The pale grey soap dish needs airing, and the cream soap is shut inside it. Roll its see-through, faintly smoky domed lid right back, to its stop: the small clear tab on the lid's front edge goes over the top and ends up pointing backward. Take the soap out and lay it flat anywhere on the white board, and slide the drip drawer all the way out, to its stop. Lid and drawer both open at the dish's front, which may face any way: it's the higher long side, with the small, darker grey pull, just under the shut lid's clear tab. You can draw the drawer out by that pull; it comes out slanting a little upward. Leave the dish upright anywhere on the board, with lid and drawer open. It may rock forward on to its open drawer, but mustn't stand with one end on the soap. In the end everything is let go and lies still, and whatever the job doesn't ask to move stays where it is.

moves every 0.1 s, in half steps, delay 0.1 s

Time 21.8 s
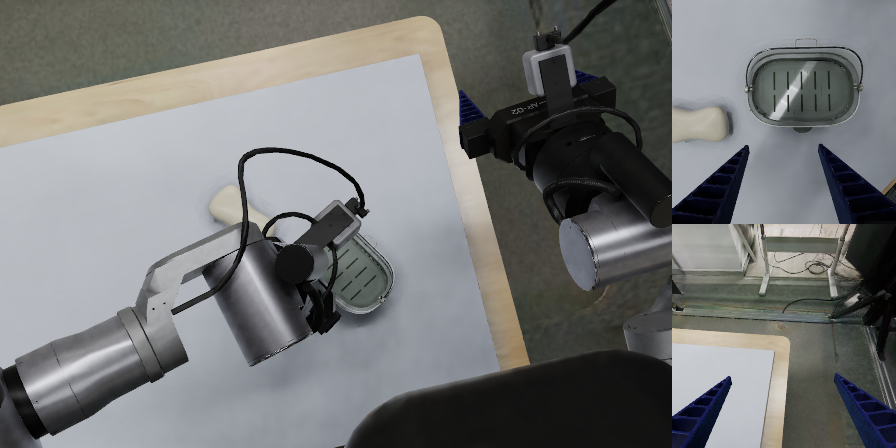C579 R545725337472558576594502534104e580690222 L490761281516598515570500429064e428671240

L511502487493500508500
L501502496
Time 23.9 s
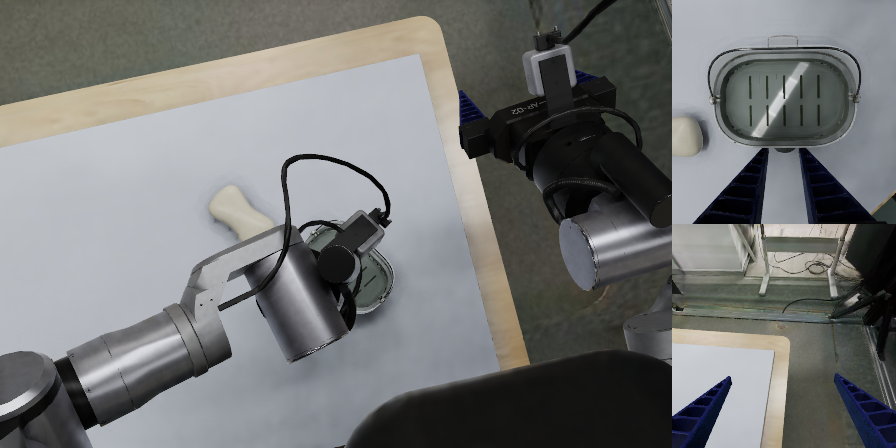C579 R545725337472558576594502534104e580690222 L492770281512598513571500429029e436675241

L509500504500500500489
L505498504500500500494
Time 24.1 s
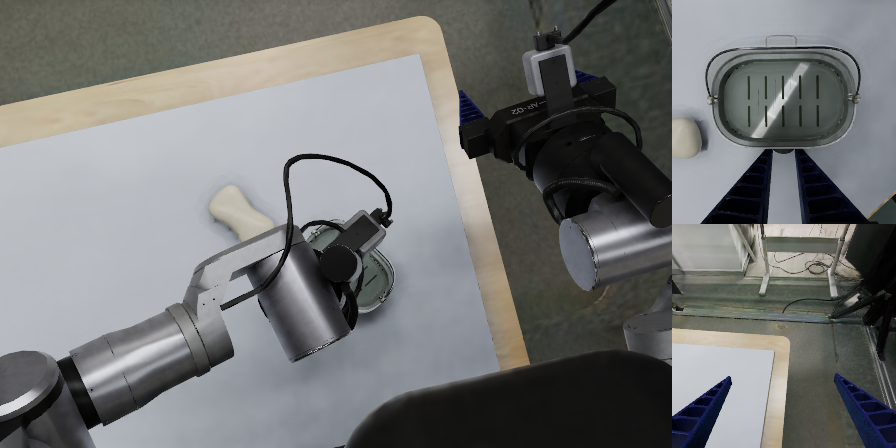C579 R545725337472558576594502534104e580690222 L493770281512599512571500429023e436675241

hold
hold
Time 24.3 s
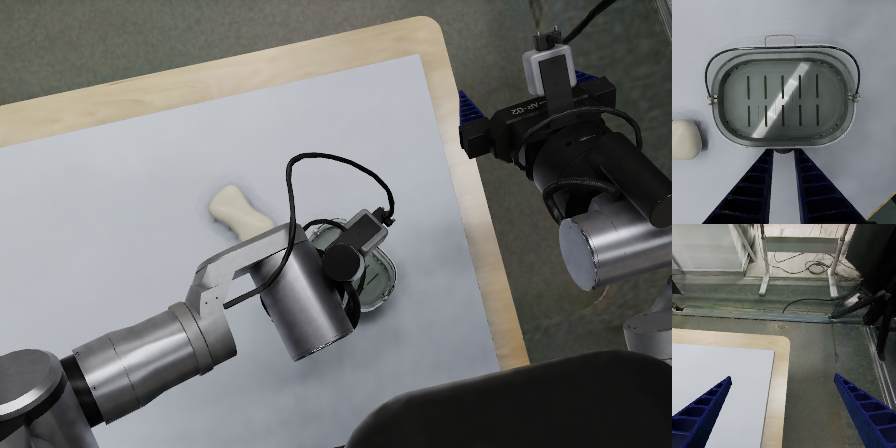C579 R545725337472558576594502534104e580690222 L493770281512599512571500429022e436675242

hold
L498496499501500498506
L493494495
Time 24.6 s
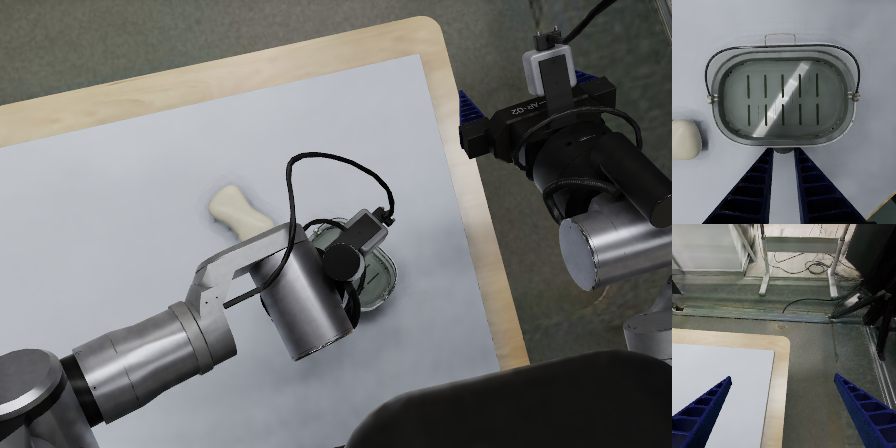C579 R545725337472558576594502534104e580690222 L493769281512598513571500429022e436675242

L483492483
L476488473
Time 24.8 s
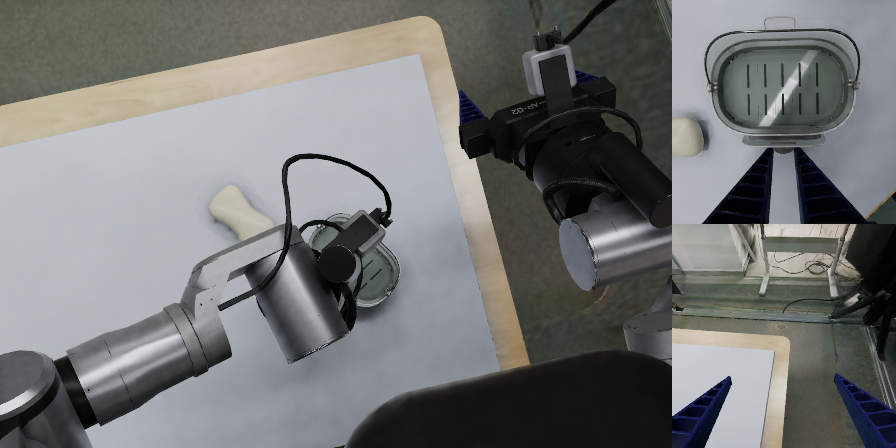C579 R545725337472558576594502534104e580690222 L492768280512598513571500429022e434674240

L470488467
L471488465
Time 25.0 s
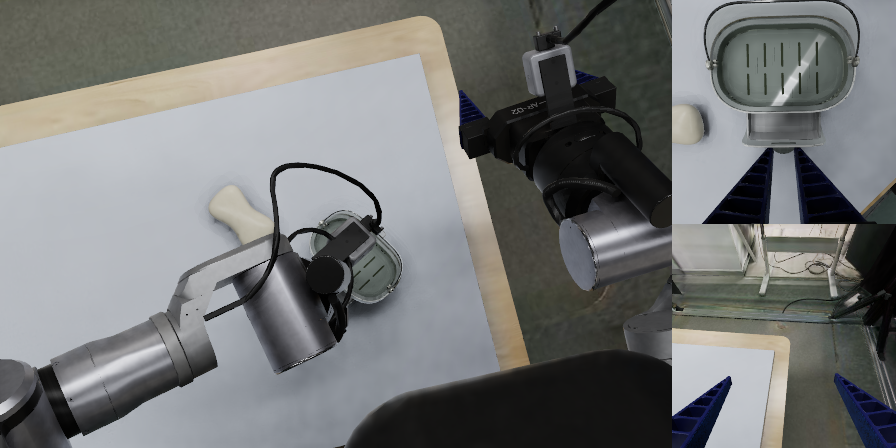C579 R545725337472558576594502534104e580690222 L488767277512598513571500429022e430673238

L473492466
L474496468
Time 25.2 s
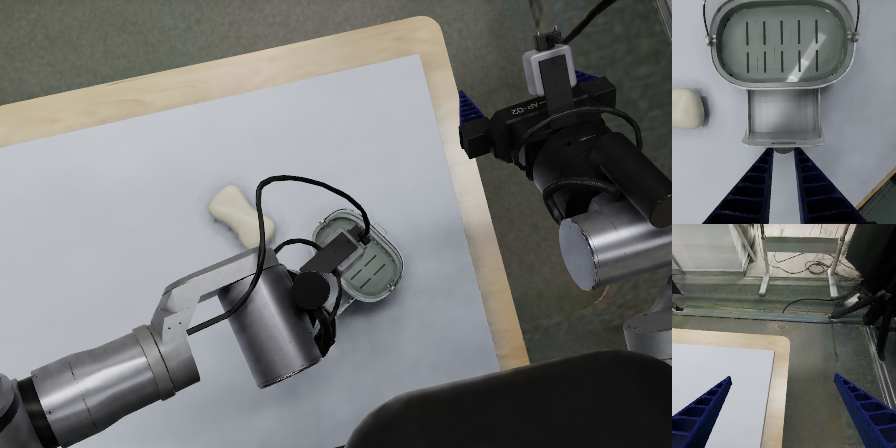C579 R545725337472558576594502534104e580690222 L485766274512598513571500429022e426673236

L480498475
L486498482
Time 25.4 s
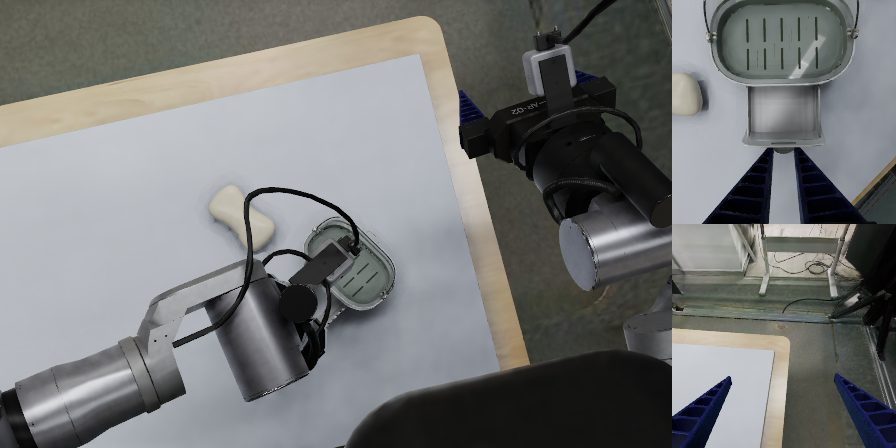C579 R545725337472558576594502534104e580690222 L483766271512598513571501429022e424672234

L495500490500500500519
L500502496500500500519
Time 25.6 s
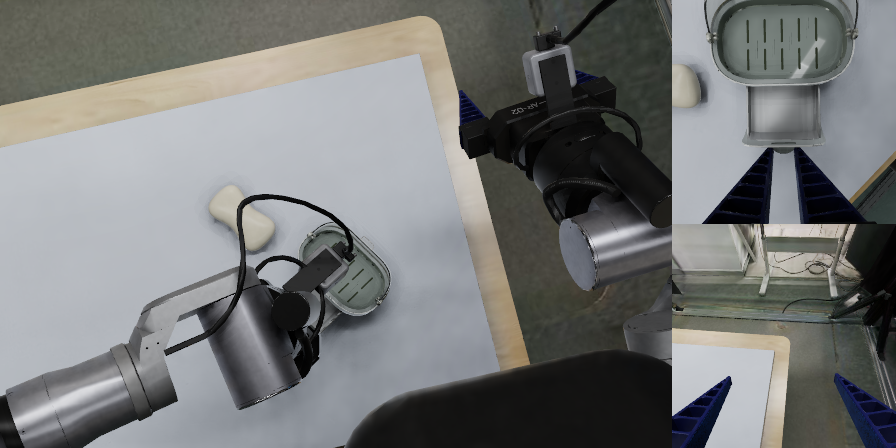C579 R545725337472558576594502534104e580690222 L482766270512598513571501429029e423672233

L501502496498500499512
hold
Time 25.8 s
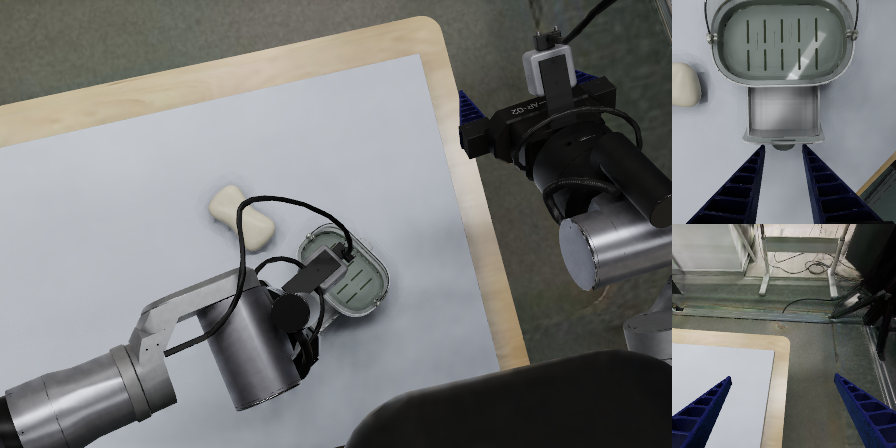C579 R545725337472558576594502534104e580690222 L482766270512599512571500429040e423672233

hold
hold
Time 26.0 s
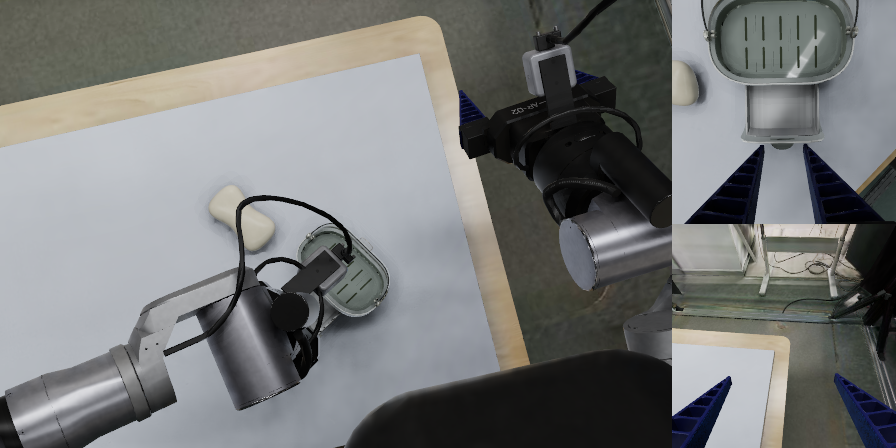C579 R545725337472558576594502534104e580690222 L482766270512599512571500429040e423672233

L500496500501500498540
L499494497501500498540
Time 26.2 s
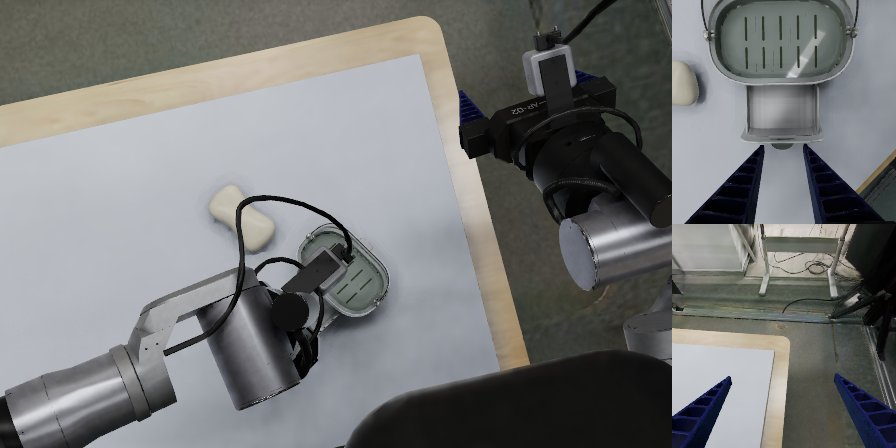C579 R545725337472558576594502534104e580690222 L482766270512598512571500429055e423672233

L499476497500500500540
L499460497500498500530
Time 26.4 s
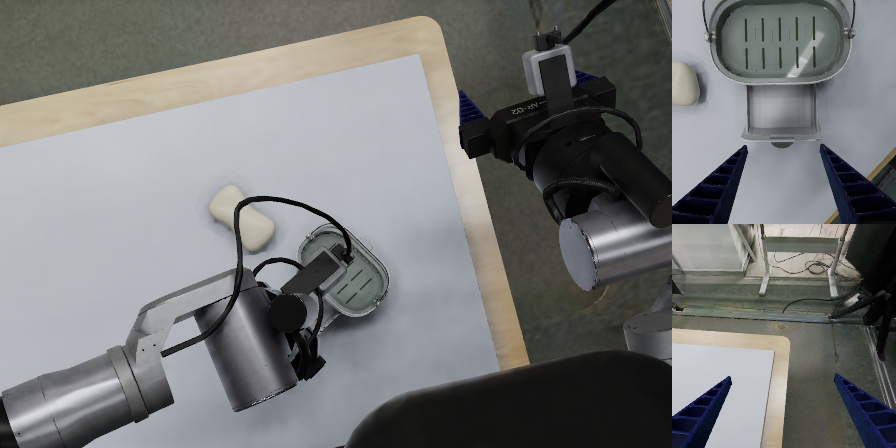C579 R545725337472558576594502534104e580690222 L482764269512599512571500429086e422671233

L509444514502500501517
L518434524502500501506
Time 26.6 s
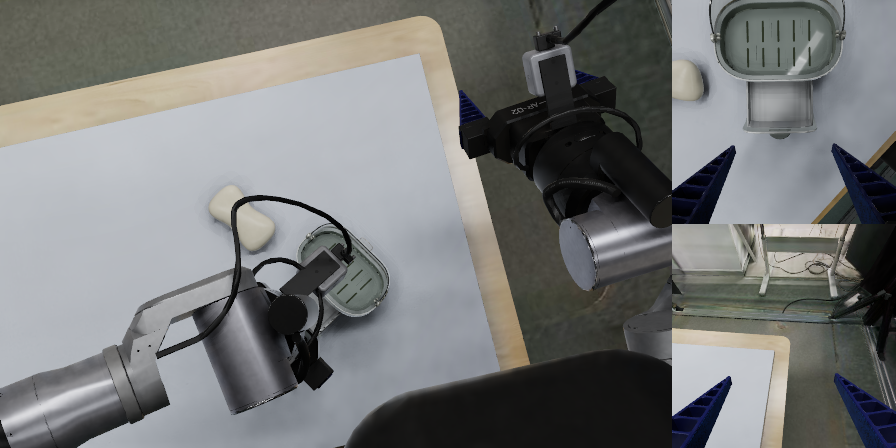C579 R545725337472558576594502534104e580690222 L482759269512599511571500429102e421669235

L531440536
L535454537
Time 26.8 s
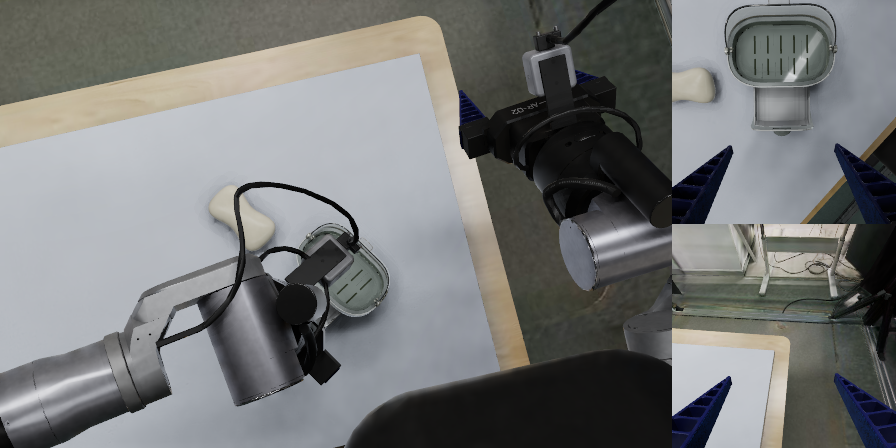C579 R545725337472558576594502534104e580690222 L485752273512599512571500430103e422668238

L521476523
L505492510
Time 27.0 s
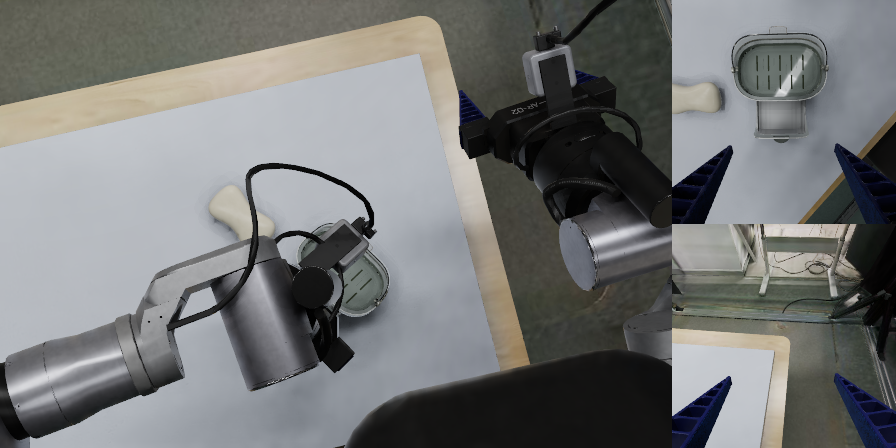C579 R545725337472558576594502534104e580690222 L488750275512598513571500429103e424668240

L498500499
hold
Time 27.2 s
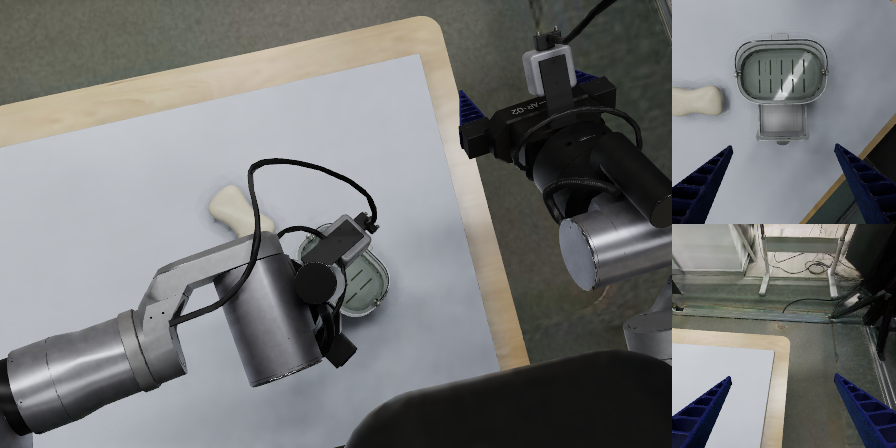C579 R545725337472558576594502534104e580690222 L488749276512598513571500429103e424668241

hold
L497512497500500500460
L493522495500500500460
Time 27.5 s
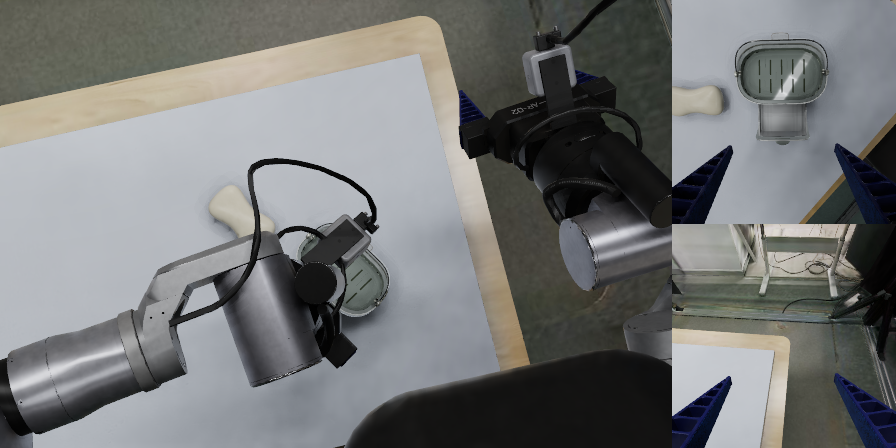C579 R545725337472558576594502534104e580690222 L488750276512598513571501429089e424668240

L489538489498500499460
L487546490498500499460
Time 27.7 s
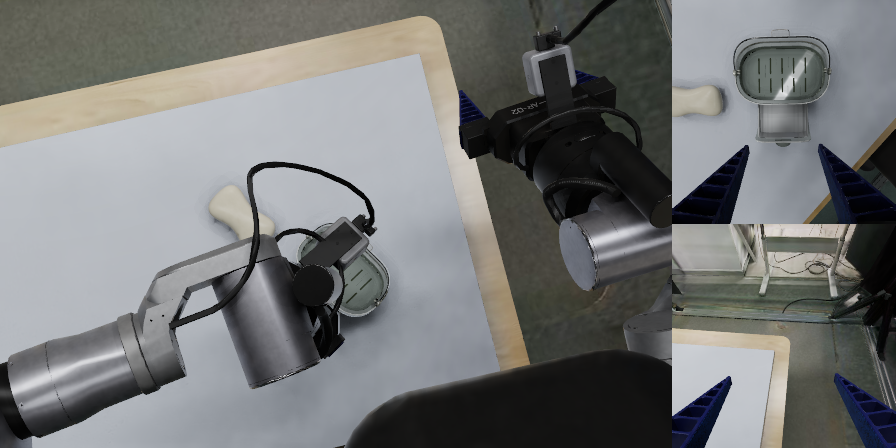C579 R545725337472558576594502534104e580690222 L487753275513598513571500429058e424669239

L487550489499500502470
L491548490499500502486
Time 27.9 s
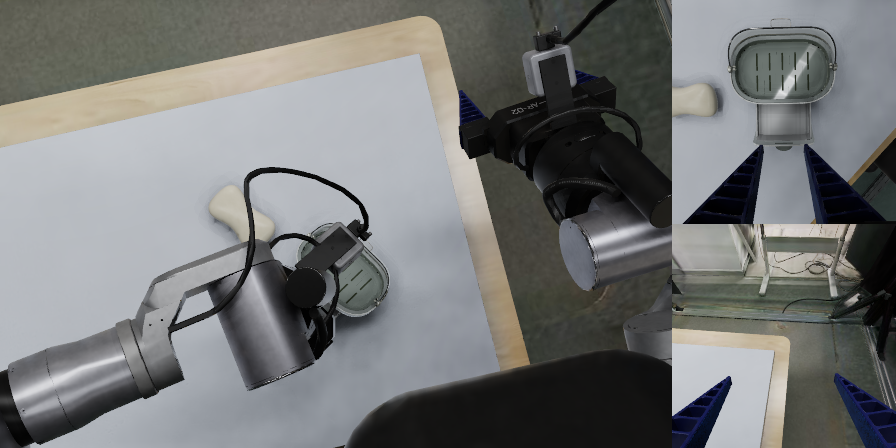C579 R545725337472558576594502534104e580690222 L486758275512598513571501429031e424670238

L497542490
L496536494
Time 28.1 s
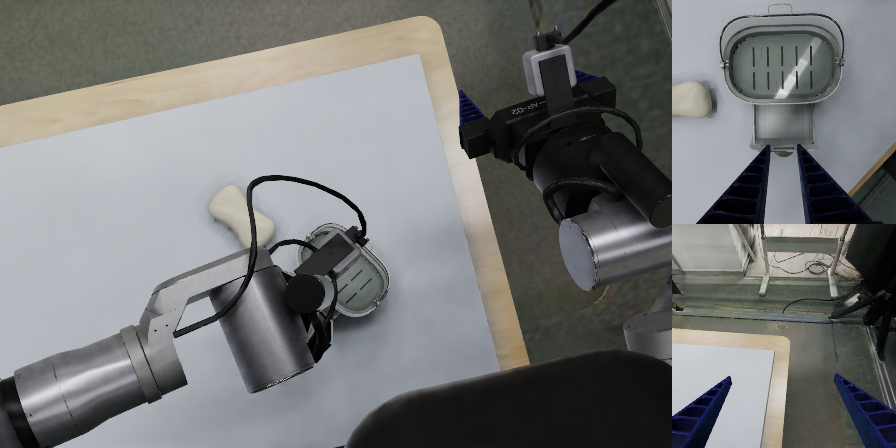C579 R545725337472558576594502534104e580690222 L485763274512598513571500429028e425671237

L495522492
L492512488
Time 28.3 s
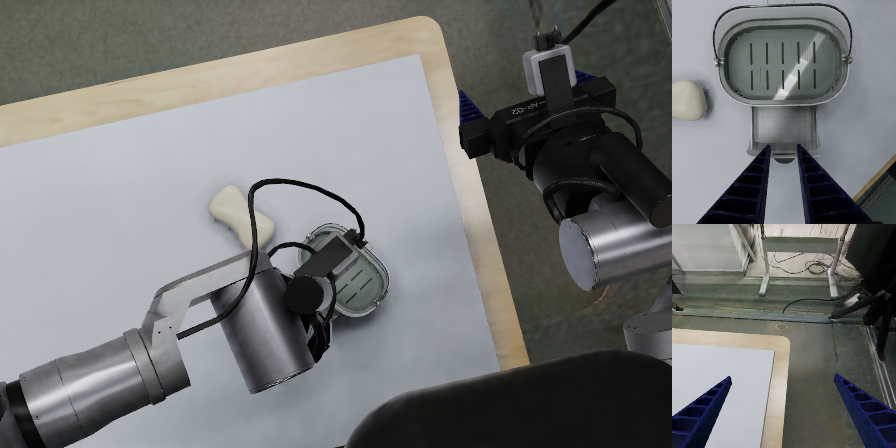C579 R545725337472558576594502534104e580690222 L485765273512598512571500429028e426672236

L491504490
L491502490
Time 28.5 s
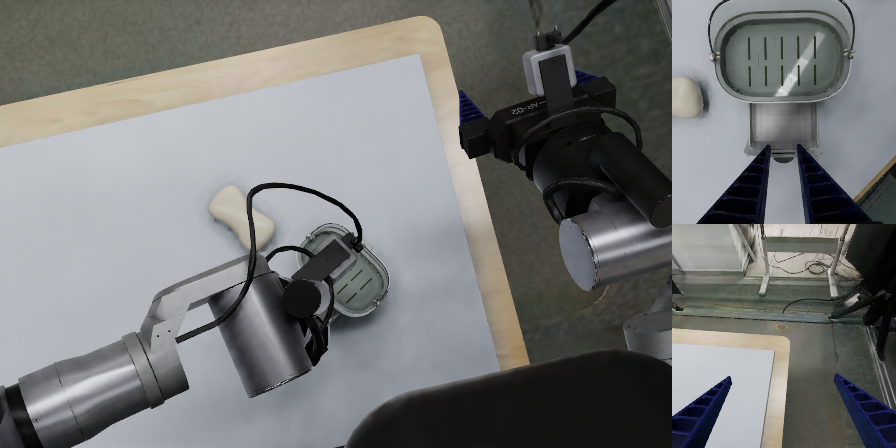C579 R545725337472558576594502534104e580690222 L484765273512598512571500429028e425672236

L491500490
L491500490
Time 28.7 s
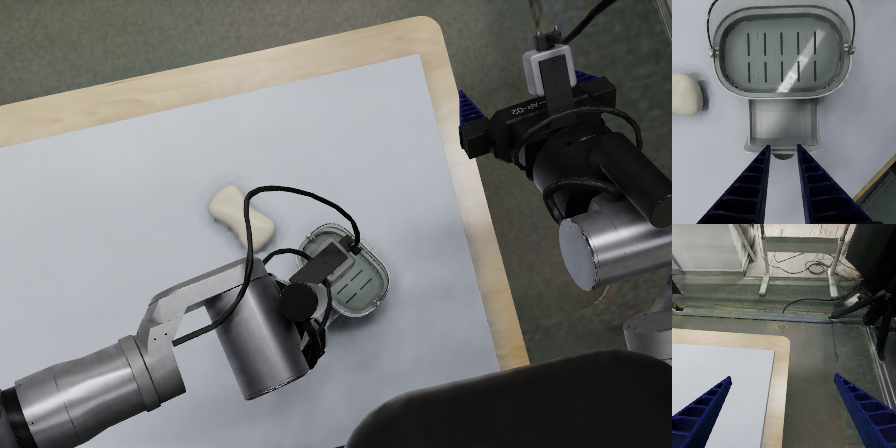C579 R545725337472558576594502534104e580690222 L483765272512598512571500429028e424672235

L494502493
L497502497
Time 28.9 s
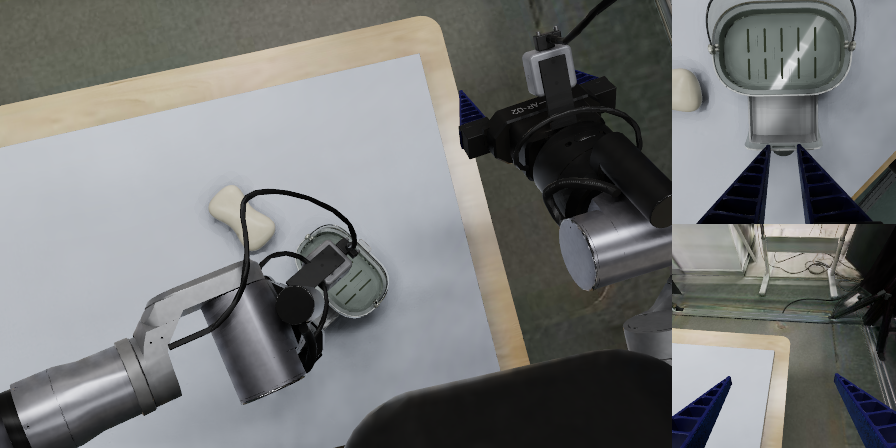C579 R545725337472558576594502534104e580690222 L483765271512598512571500429028e424672235

hold
hold
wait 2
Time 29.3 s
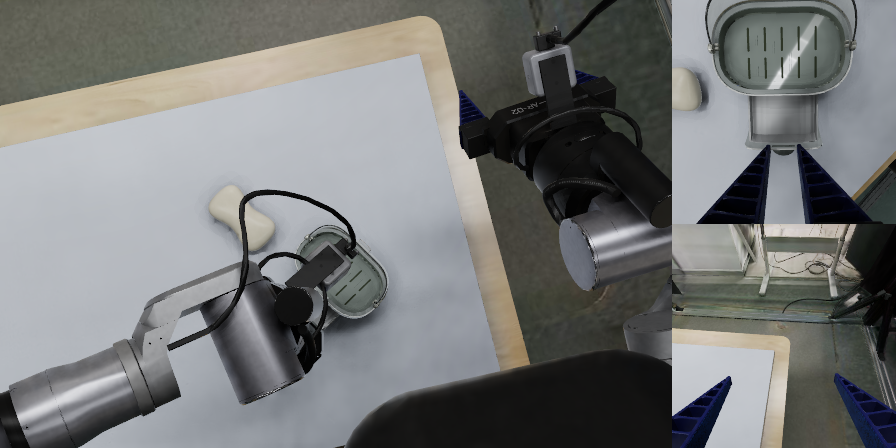C579 R545725337472558576594502534104e580690222 L483765271512599512571500429028e424672234

hold
hold
L505500504490500509500
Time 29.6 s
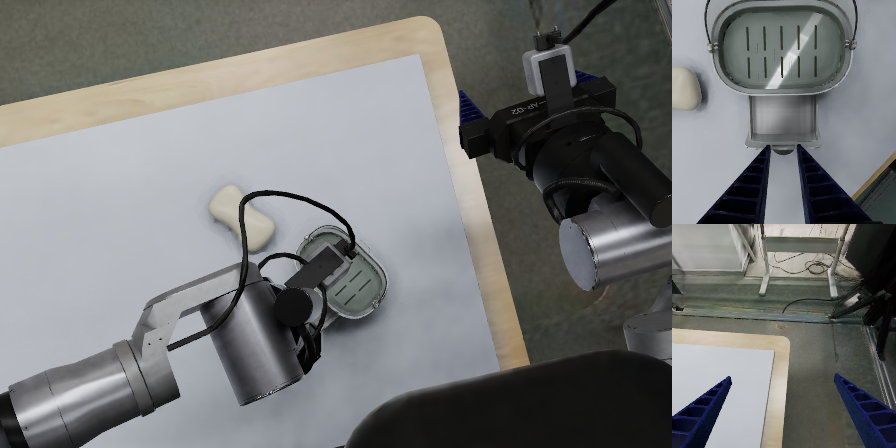C579 R545725337472558576594502534104e580690222 L483765271512599512571500429028e424672235

L511500511482500519500
L514502520481500521500
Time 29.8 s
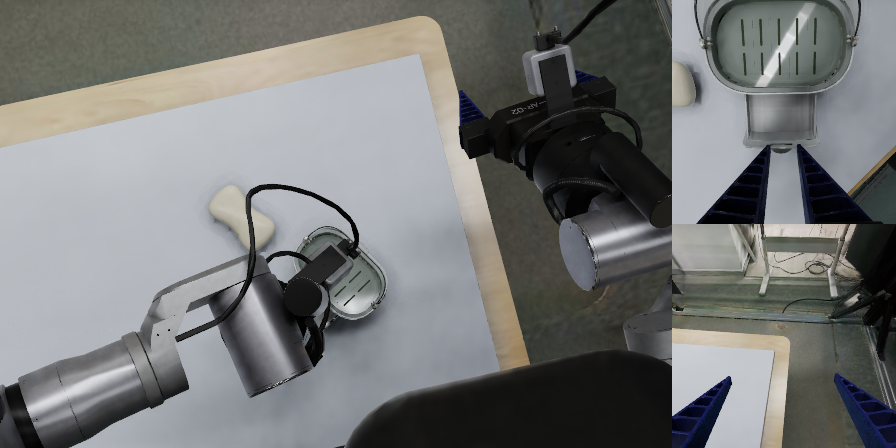C579 R545725337472558576594502534104e580690222 L484766271506600505571499429028e429672239

L503508514481500522500
L496504505485498516500
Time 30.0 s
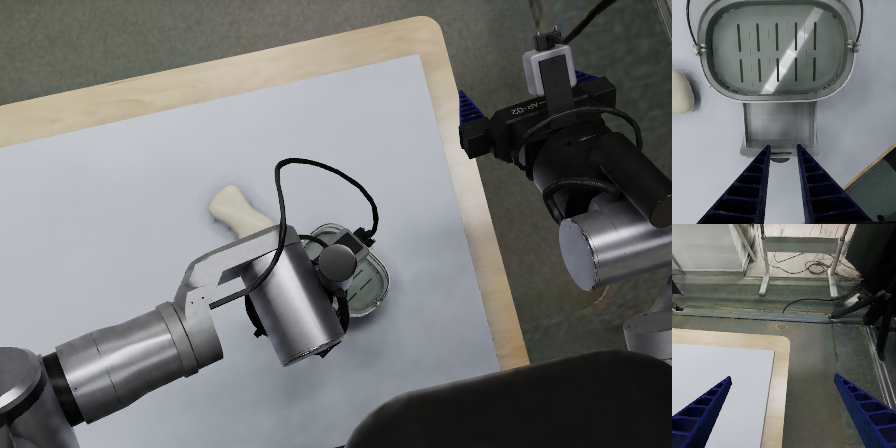C579 R545725337472558576594502534104e580690222 L485766272500600499571499429028e434673243

L494500500492498510500
L491498496
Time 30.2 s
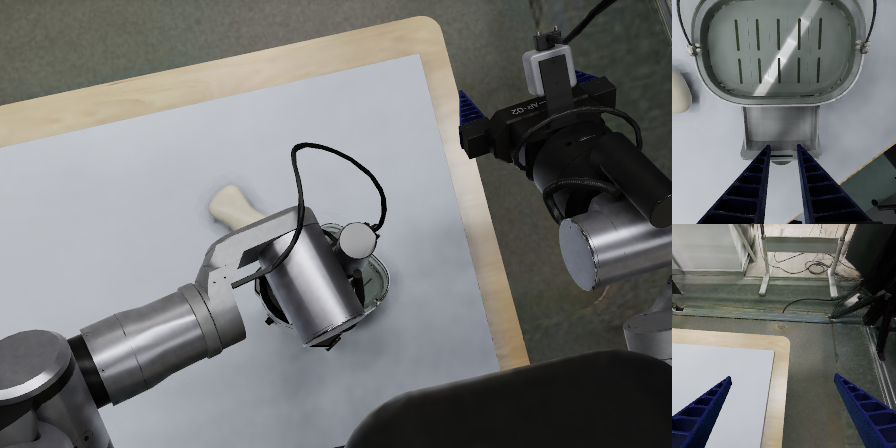C579 R545725337472558576594502534104e580690222 L484767272494600494571500430028e439673246

L495494496
L494492493
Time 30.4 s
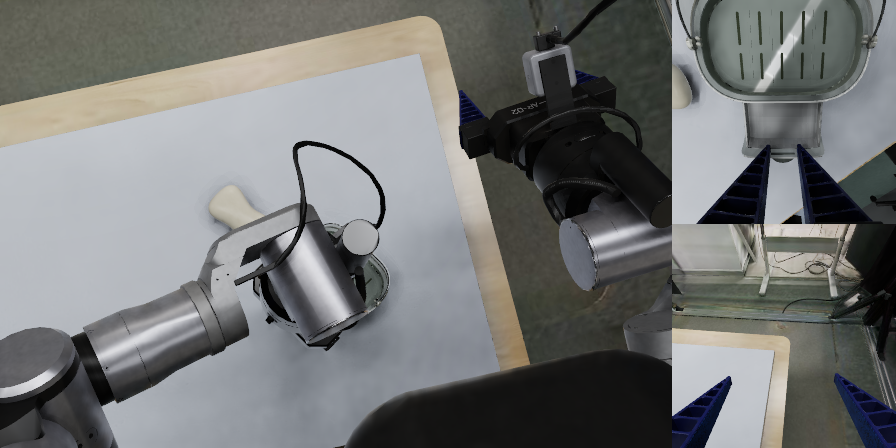C579 R545725337472558576594502534104e580690222 L483766272494600494571500430028e439673246

L492494493
L496498494
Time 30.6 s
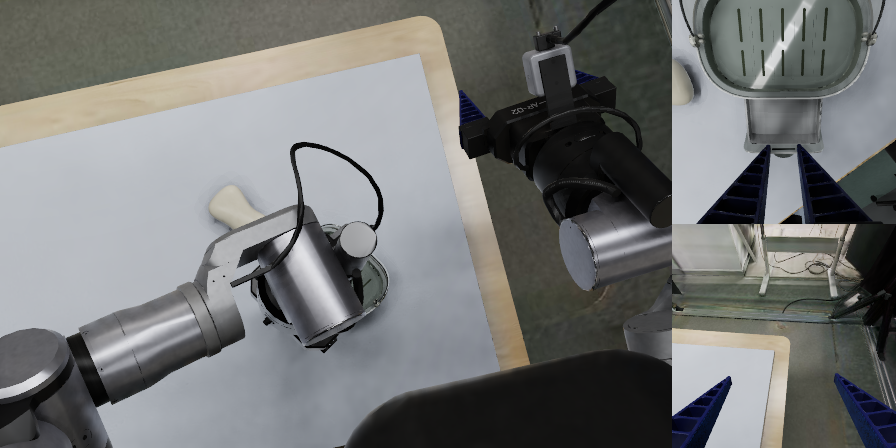C579 R545725337472558576594502534104e580690222 L483766271494600494571500430028e438672246

hold
hold
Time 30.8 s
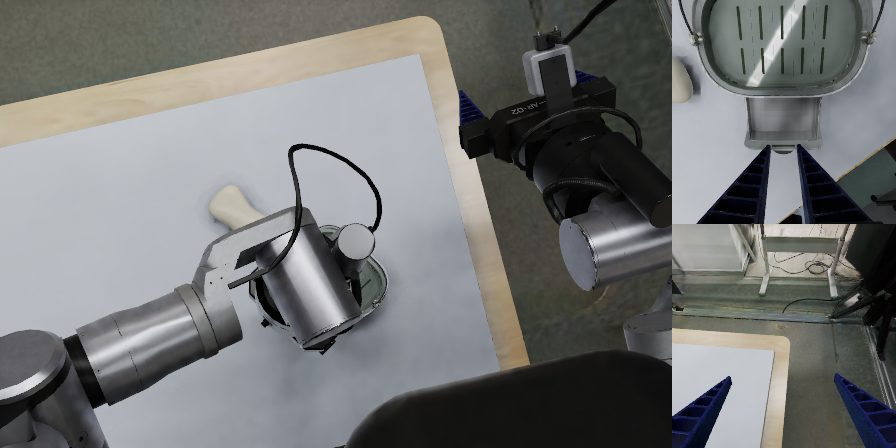C579 R545725337472558576594502534104e580690222 L483766271494600494571500430028e437672246

hold
L505496504
L509492510
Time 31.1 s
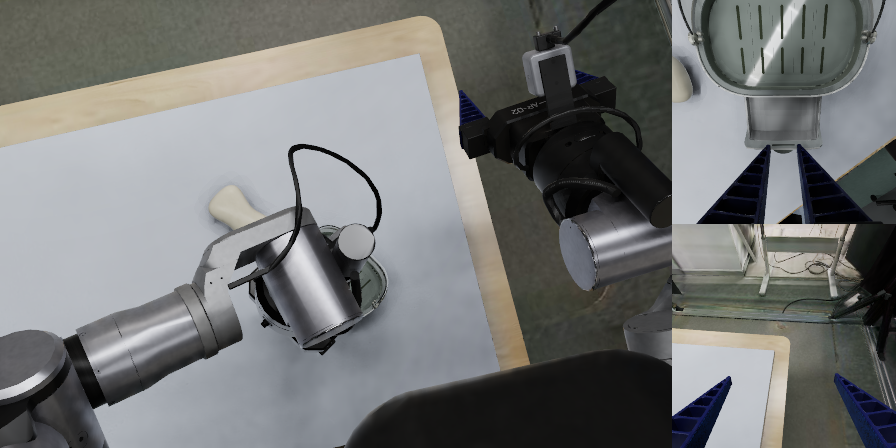C579 R545725337472558576594502534104e580690222 L482766270493600493571500430028e438672246

L512478513
L509464514
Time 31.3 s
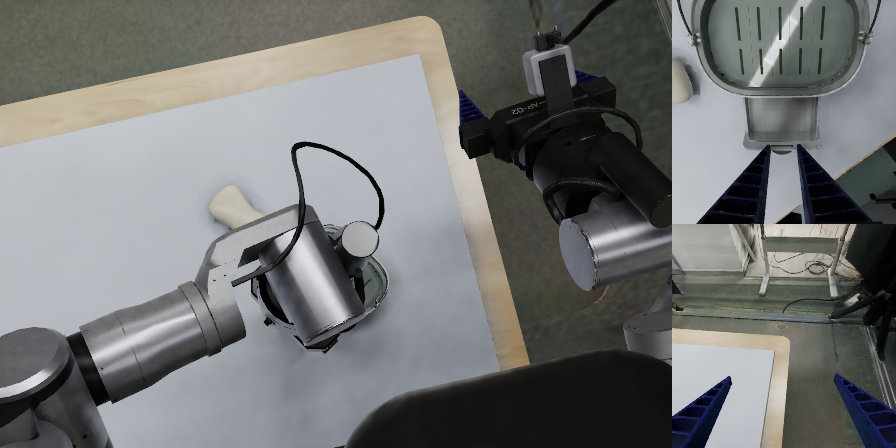C579 R545725337472558576594502534104e580690222 L483764271493600493571500430028e438672247

L512448513501502498540
L509436514503500499540
